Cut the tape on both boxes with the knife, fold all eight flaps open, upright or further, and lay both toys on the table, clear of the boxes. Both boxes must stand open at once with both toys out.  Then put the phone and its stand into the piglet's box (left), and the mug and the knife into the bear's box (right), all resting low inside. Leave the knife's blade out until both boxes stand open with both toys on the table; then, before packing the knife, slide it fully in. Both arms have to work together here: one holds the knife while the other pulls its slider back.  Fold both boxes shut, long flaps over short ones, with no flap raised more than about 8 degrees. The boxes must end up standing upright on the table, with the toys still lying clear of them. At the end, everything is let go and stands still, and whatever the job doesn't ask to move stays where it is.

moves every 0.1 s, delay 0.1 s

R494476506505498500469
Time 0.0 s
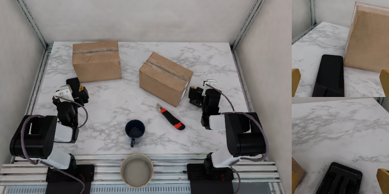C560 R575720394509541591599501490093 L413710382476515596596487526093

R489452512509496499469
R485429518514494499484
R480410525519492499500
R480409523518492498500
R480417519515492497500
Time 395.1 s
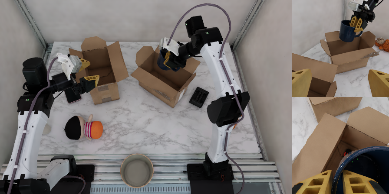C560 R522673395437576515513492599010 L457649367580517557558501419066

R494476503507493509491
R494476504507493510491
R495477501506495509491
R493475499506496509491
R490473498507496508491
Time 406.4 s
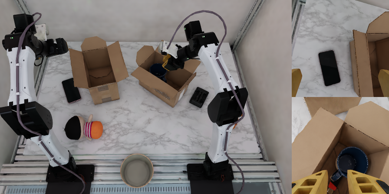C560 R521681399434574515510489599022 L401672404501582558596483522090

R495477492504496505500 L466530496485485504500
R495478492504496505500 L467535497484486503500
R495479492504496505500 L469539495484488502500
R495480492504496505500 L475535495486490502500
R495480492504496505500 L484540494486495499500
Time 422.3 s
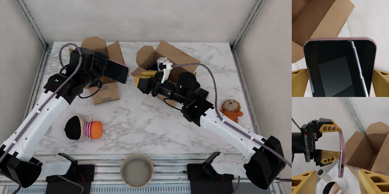C560 R494653363412503547541553574047 L461662380524558578525419553073

L505481505507501496490
L505484505506501497490
L505484505505501497490
R500498499 L504485505505501497490
L504484505505501497490
L504485504505501497490
L504485504505501497490
L504485504505501497490
L504485504505501497490
L505485504505501497490
L504486504505501497490
L504489504504501497490
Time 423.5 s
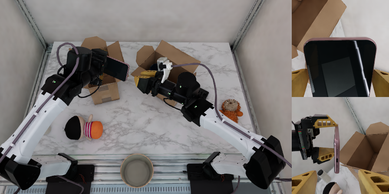C560 R494653363412502547541553574048 L461659380525554580523416550073

L503492503503501498490
L503493502502501498490
L503494502
L503494502
R492498503500500502500 L499500500501500501490
R484498506500500503500 L495506498499499503490
R479500509499500503500 L498503499500500501490
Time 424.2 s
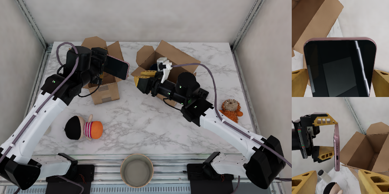C560 R493653363411502546540553575048 L462658381526553581522416549073

R479500512499500503500 L501500500500500500490
R483494513501501503500
R485490512502501504500
R486488511502501503500
R487490510502501503500
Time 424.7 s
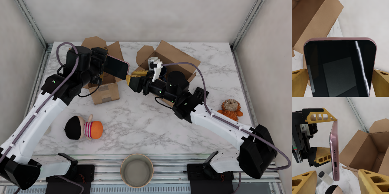C560 R485656366411502545539556574048 L462658381526553581522416549073

R490492508
R491494507
R491494508
R490493508
R493494507
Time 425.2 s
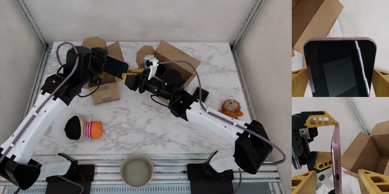C560 R482655368411501546538556574048 L462658381526553581522416549073

R497497506501501500500
R500500505501500499500
R500500504
R500500504
R499500504
R500500504
R500500504
R499500504
R499500504
R499500504
R499500504
R499500504
R499500504
R499499503
R500499502
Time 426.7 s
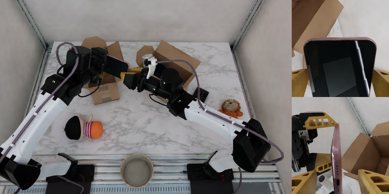C560 R480655368411501546538556574048 L461658381525553581522416549073

hold
hold
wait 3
R500500501500500499460
R500501500500500499460
R499502500500500499472
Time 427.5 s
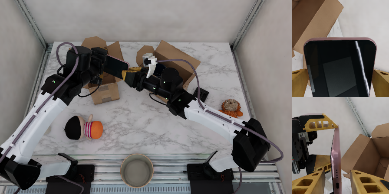C560 R480654369411500546539555574019 L461658381525553581522416549073

R499503500499500499491
R499503500499500499492
R500503500499500499492
R500503500
R499503500
R499503500
R499503500
R500503500
R500503500
R500503500
R499503500
R500503500
R500503500
R500503500
R500503500
R500503500
R499503500
R500503500
R500503500
R500503500
R499503500
R500503500
R500503500
R499503500
R499503500
R500503500
R500503500
R500503500
R500503500 L500501500500500500521
R500503500 L500501500500500500521
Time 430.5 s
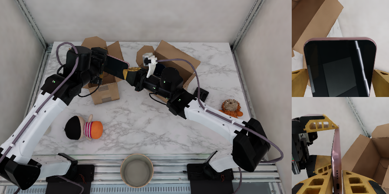C560 R480654369411500546539555574009 L461658381525553581522415549073

R500503500 L500501500500500500519
R500497499 L499502499
R500497499 L499502499
R500497499 L500502499
R500497499 L500502499
R500497499 L500502499
R500497499 L496496489
R500497499 L493490479
R500497499 L489485472
R500497499 L487481466
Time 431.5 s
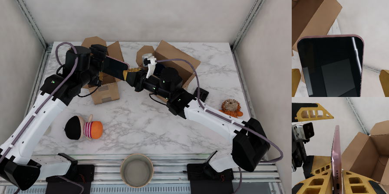C560 R480656369411503546540555573009 L461656380526552582521415547092

R506487509498503504492 L487487467
R512476519495506507492 L488501470494499503500
R517466527492509511492 L489511474491499504500
R514466523494508510492 L492517480490499505500
R517464523491509513492 L494515486498499501460
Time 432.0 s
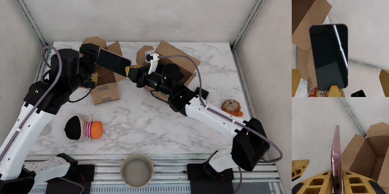C560 R483653374413502550541560569009 L459645371527546585519411542092

R521467524487510514492 L497512490507499497460
R520472523488509513492 L497513492507499497475
R524473522486511515492 L499504497512498495495
R525476519483511517492 L501495502516497492500
R522480515479510518492 L502495503518497490500
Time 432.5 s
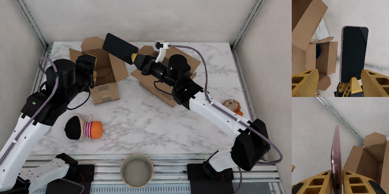C560 R489645382419500558540573556009 L457645368528536589514407533049

R520479512478509520492 L501490503520496489500
R507482504478504520492 L501485505521496488500
R495485498477499520492 L501484506521496487500
R480487494477495519492 L501488508519496488500
R469489493477491519492 L502492509517496488500
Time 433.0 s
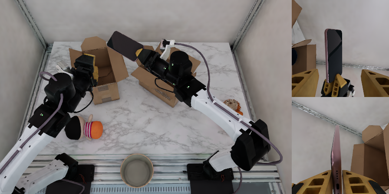C560 R492645385423505563529591529009 L458640370527508596500400508049

R473490493484492514492 L505500511515496489500
R484491493492494510492 L506507513513496490500
R495487495497497507492 L508517517510496492500
R498483496500499506492 L508523519508496493500
R498483496501499506492 L507523514505497495500
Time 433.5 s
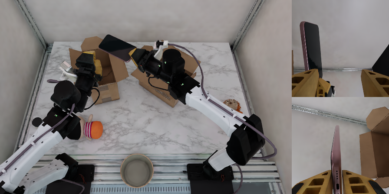C560 R485647384419507558519597514009 L459638375521486597487401488049

R498483496501499505492 L505521510503498497500
R498483496502499505492 L504517507502499498500
R498483496502499505492 L505521508500499499500
R498483496502499505492 L506528509
R498483496502499505492 L507531508497500501500
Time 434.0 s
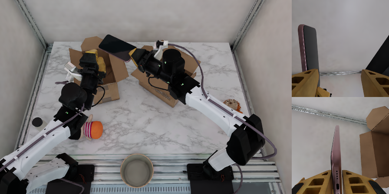C560 R485647384419507558519597514009 L460640378516477596482404480049

R498483496502499505492 L507530507497500502500
R498483496502499505492 L507530507497500502500
R498483497502499504492 L505526506496501503500
R499483497503499504492 L504523504496501505500
R500484498503499503492 L504521503495501505500
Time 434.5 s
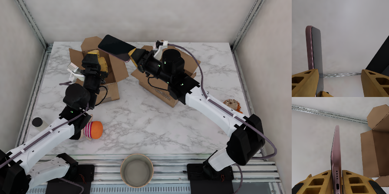C560 R485646384419507558517598513009 L460642380514475596480404478049

R500488498503499503492 L505522503495502505500
R500488498503499503492 L504522503495501505500
R500488498503499503492 L504523503495501505500
R500489498503499502492 L505523503495501505500
R500489498503499502492 L505523503495501505500
R500489498503499502492 L505523503495501505500
R500489498503499502492 L504523503495501505500
R500488498503499502492 L504524503495501505500
R500489498503499502492 L505524503494501505500
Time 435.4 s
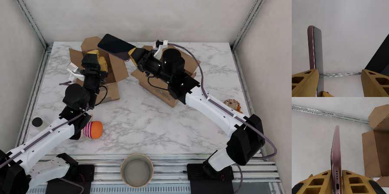C560 R485645384419506558517598513009 L460642380514474596480405478049

R501490499503499502492 L505524503494501506500
R501492499 L505524503494501506500
R501493499 L504524503494501506500
R501493500 L504524503494501506500
R501493500 L504524503494501506500
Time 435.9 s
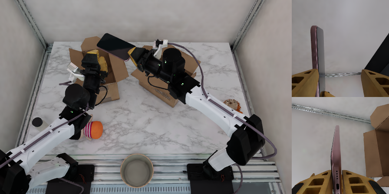C560 R484644384418505557516598514009 L460642380514474596480405477049

R501493500 L505525503494501506500
R501493500 L505524503494501506500
R501493500 L505523503494501505500
R501494500 L504523503495501505500
R501495500 L504522503495501505500
R502496500 L504522503495501505500
R502497500 L505521503495501505500
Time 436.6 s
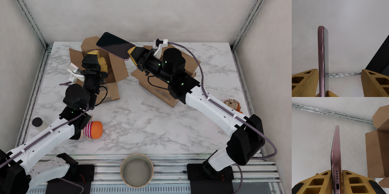C560 R484643384418504557515598515009 L460643380514475596480404478049

R502498500 L505520503495501505500
R502498500 L505520503495501505500
R502498500 L504520503495501505500
R502498500 L506530504493502507500
R502498500 L507538505490502509500
R502498500 L509544505489503511500
R501498500 L508540505490503510500
R501498500 L508536505491503510500
R501498500 L508531505492503509500
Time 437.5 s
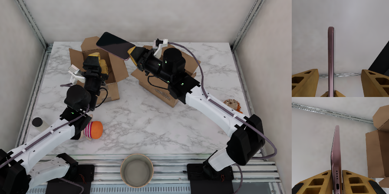C560 R484643383418504557515598515009 L460646380515478596482404481049

R501498500 L506518503495502506500
R501498499 L504505502498501503500
R500498499 L504505502498501503500
L503506502498501503500
R501498500 L503506502498501503500
R501498500 L504506502498501503500
R501498500 L504506502498501503500
R501498499 L504506502498501503500
R500498499 L503506502498501503500
R500498499 L503506502498501503500
R501498499 L503506502498501503500
R501498500 L504506502498501503500
R501498500 L503506502498501503500
L503506502498501503500
R500498499 L503505502498501503500
L503505502498501503500
L504505502498501503500
L504506502498501503500
L503506502498501503500
L503505502498501503500
L503506502498501503500
L504506502498501503500
L503505502498501503500
L503505502498501503500
L504506502498501503500
L503506502498501503500
L503505502498501503500
L505502510499501502500
L506498517501501502500
L506497522
L506495521
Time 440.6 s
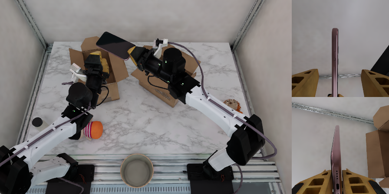C560 R484643383418503557515598515009 L461647384514480597483403482049

L506491517502503500500
L506489515503503499500
L506491514503503499500
L506494513502503499500
L505496509502503499500
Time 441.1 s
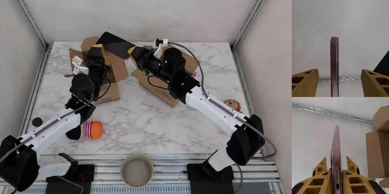C560 R484643383418503557515598516009 L462646391514479597484403482049

L504495508502503499500
L504494508502503499500
L504494509502503499500
L504495507501503499500
L504499503500502500500
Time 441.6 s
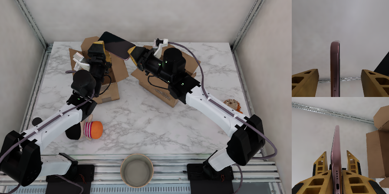C560 R484643383418503557515598516009 L462645394515479597484403481049

L504502501499501501500
L504503501
L504503501
L503503501
L502503501
L502503501
L502503501
L502504501
L502503501
L502503501
L502503501
L502503501
L502503501
L502503501
L502503501
L502503501
L502503501
L502502501
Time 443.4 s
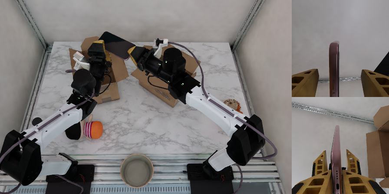C560 R484643383418503557515598516009 L462645394515479597484403481049

L502502501
L502502501
L501501500
hold
L501500500500501500460
L501500500500501500460
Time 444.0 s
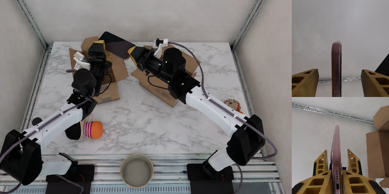C560 R484643383418503557515598516009 L463645395515480597485403482039

L501500500500501500471
L501499499501501500491
L501499499501501500492
L501499499501501500492
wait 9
R500501500499500500522
R500501500499500500522
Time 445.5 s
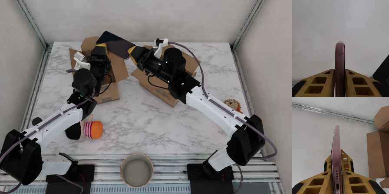C560 R484642383418503557514598516011 L463646395515480597485403483009

R500502500499500500517
R500507501 L497498500
R499510502497500498500 L496499500
R499510502497500498500 L497499500
R499510501497500498500 L497499500
R499510502497500498500 L497499500
R508513495496500498500 L497499500
R518514489496500497500 L497499500
R525515484496500497500 L497499500
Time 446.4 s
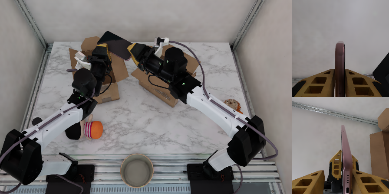C560 R485640382418500557513598518030 L464645394518480596485403482009

R528516481495500496500 L496501501
R526519481495499496500 L503503508496498508492
R524524482494498495500 L511504516493498516492
R526535499492502489540 L514502520492498520492
R528541516490505484540 L513497519493499520491
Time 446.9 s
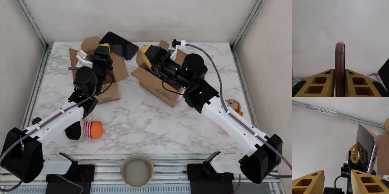C560 R498630374419492558508597525039 L466647397520485597493401486009

R531542526489507481540 L511495515494500519492
R521541521488505483522 L507496510496500513491
R522539518488505483512 L505497511496500513492
R525543519486505481500 L503498512495499515492
R532547523485507480500 L502495515495499516492
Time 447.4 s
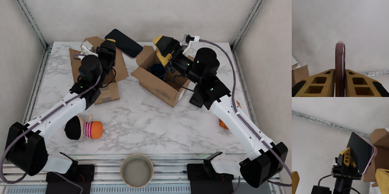C560 R510631381425501566522595524090 L470649402523497597513401494009

R536549524484509479500 L501493514495500517492
R535555522481508479500 L499494513494500517492
R534559522480508479500 L497497512494499517492
R536564522478509479500 L496498512494499518492
R536569521476509479500 L495501511493499518491
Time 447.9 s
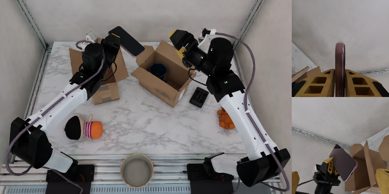C560 R526633388436514576540590517090 L473648407525509596532405500009

R536569519476509480500 L493500511493499518491
R538569517475509480500 L490500510493499518491
R540570515475509480500 L489500509493499519492
R537567513475508481500 L488500508493499517492
R538570510474507481500 L487502507492499517492
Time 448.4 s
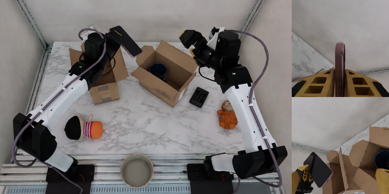C560 R539641395450533580558582502090 L472650411524523594552415508009

R539571507473507482500 L485504506492500518491
R537570504473507483500 L484504506492500517492
R538571502472506484500 L482505505492500518492
R538571499471505484500 L481506504491500518491
R537569498471505485500 L482506503491500517491
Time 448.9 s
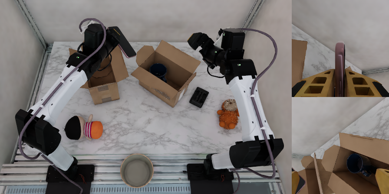C560 R552652399464552578570570486090 L468652413520537591568428514009

R538571495470504485500 L479507502491499517492
R538572491469503486500 L477508501490499518492
R537570489469503487500 L476509500491499518492
R537570486468503488500 L473509499490498518492
R536570484467502489500 L470511498489498519492
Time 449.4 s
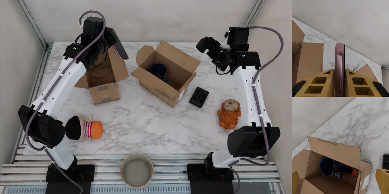C560 R566664402478569569579554472090 L463655415515550586581444519009

R535568482468501490500 L470510498490497519491
R535570478466501491500 L468512497489498519492
R535570475465500492500 L467514495488498519492
R533567474466500493500 L467513495488497519492
R531570472465500494500 L464515493487498520491
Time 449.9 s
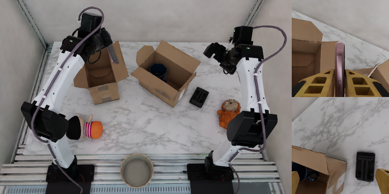C560 R579676403489583555584538461090 L456659414508562578590461521009

R527573469464499496500 L462517492485498521492
R520566470467499498500 L464515491487498519492
R508568472467500500500 L463516490486498520492
R497569474468501502500 L462518487485499520491
R491565475470501503500 L464515488486498519491
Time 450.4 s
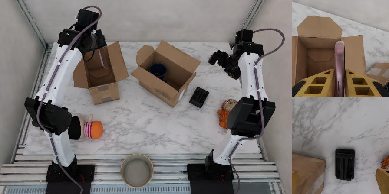C560 R588691402494592538586524455090 L448664413499573569595480522009

R491569476469502503500 L474510489490498514492
R489570476468503503500 L484504490494498509492
R488574477467504502500 L489501492497497506492
R487571476467505501500 L490499494498497505491
R489559473471505501500 L490498494499496505491
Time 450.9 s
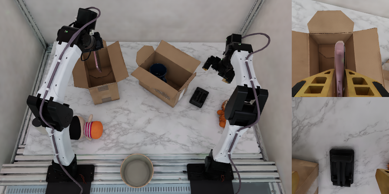C560 R586707405493597523586518452090 L444667412495578563597490521009

R490550472473504500500 L489498494499496505492
R491545471474503499500 L489498494498496505492
R491544471475503498500 L488498494498496505492
R490545468474502499500 L489498494499496505492
R491543466474502499500 L489499494499496505491
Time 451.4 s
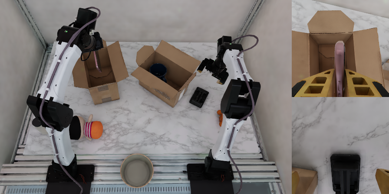C560 R582716408495599516585513450090 L444667412495578563597490521009

R494540466475502499500 L489499495499496505492
R494538465475502499500 L488499495498496505492
R494538464475502499500 L488499495499496505492
R494537463475502499500 L489499495499496505492
R496534463476502500500 L489499494499496505492
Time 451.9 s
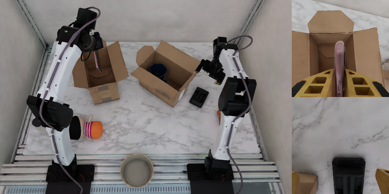C560 R581720410496599514586511450090 L444667412495578563597490521009

R498531464478502501500 L489499495499496505492
R499529463478502501500 L488499495499496505491
R498529463478502501500 L489499495499496505492
R498529463478502501500 L489499495499496505492
R498530463478502501500 L489499495498496505492
R499530462478502500500 L488499495499496505492
R498530462478502501500 L489499495499496505492
R499530462478502501500 L489499495499496505492
R499530462478502500500 L489499495499496505492
R498530462478502501500 L489499495499496505492
R498530462478502501500 L489499495499496505492
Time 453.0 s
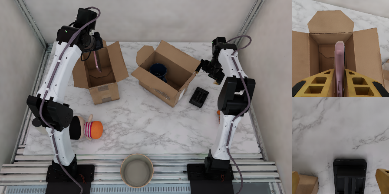C560 R580721410496599513586510450090 L444667412494578563597490521009

R499530462478502500500 L489499495498496504492
R498530462478502501500 L491499495498497503491
R498530462478502501500 L494498496499498502492
R499530462478502501500 L497498498
R498530462478502501500 L498497498
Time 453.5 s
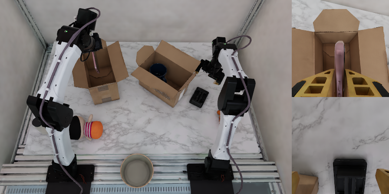C560 R580721410496599513586510450090 L442667411491578561597493523009

R498530462478502501500 L498497499
R498530462478502501500 L497498498
R498530462478502500500 L497497499
R498530462478502501500 L498498499
R499528463479502501500 L498498498
R499525464480502500500 L498498498
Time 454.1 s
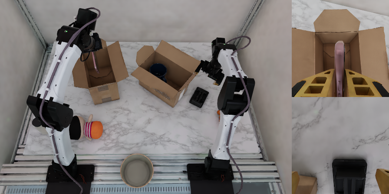C560 R580722410496599511586510450090 L442667411490578561597493524009

R498524464480502500500 L498498498
R498524464480502500500 L497498499
R499524464480502500500 L497498499
R499523464480502500500 L498498498
R499524464480502500500 L498510501498498499492
R499524465480502500500 L498523504496497497492
R499524465481502500500 L498535505493496497492
R499523465481502500500 L498542508492496496492
R499523465481502500500 L498541510492495495492
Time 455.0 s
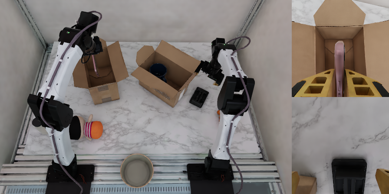C560 R580722409495599511586509450090 L441673410489582557597496525009

R499523465481502500500 L500545510490495494492
R499523465481502500500 L502546511490495495492
R499523465481502500500 L503546512491496495491
R499521466482501500500 L502546507490496496492
R498516470484501501500 L501546504489495496492
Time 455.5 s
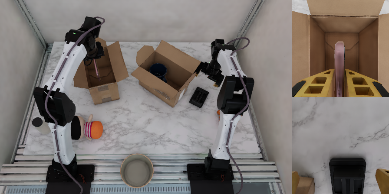C560 R580725407496600506585507448090 L440687412487588547596499529009

R498509476488500501500 L502545506491496496492
R498503481491500500500 L503545508493497496492
R499501484493500500500 L505544506495498496491
R499501484493500500500 L506542504497500496491
R498501484493500501500 L505541503498499496492
